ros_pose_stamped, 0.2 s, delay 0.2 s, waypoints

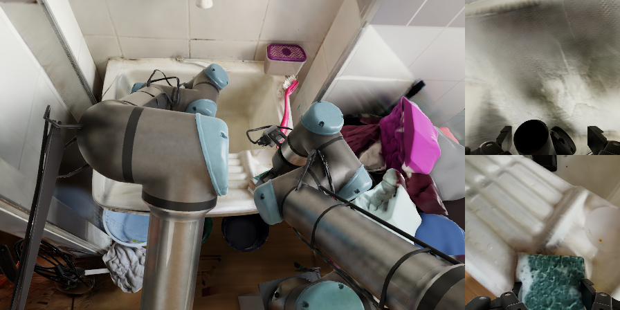R 321 -240 24, -9 17 -98, 43 -88 -19, 67. L 620 61 -109, -3 69 -73, 97 -17 -20, 87. Camera 83 7 862, 37 -18 -91, -22 -97 10
right_pose: {position: {x: 0.3211, y: -0.2397, z: 0.0236}, orientation: {x: -0.970, y: -0.225, z: 0.022, w: 0.094}}
right_gripper: {position: 0.0675}
left_pose: {position: {x: 0.6198, y: 0.0611, z: -0.1085}, orientation: {x: -0.733, y: -0.570, z: -0.214, w: 0.303}}
left_gripper: {position: 0.0874}

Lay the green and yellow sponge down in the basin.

right_pose: {position: {x: 0.4057, y: -0.2281, z: 0.0536}, orientation: {x: -0.997, y: -0.042, z: 0.002, w: 0.058}}
right_gripper: {position: 0.0276}
left_pose: {position: {x: 0.6154, y: 0.0416, z: -0.0485}, orientation: {x: -0.856, y: -0.398, z: -0.233, w: 0.235}}
left_gripper: {position: 0.0876}
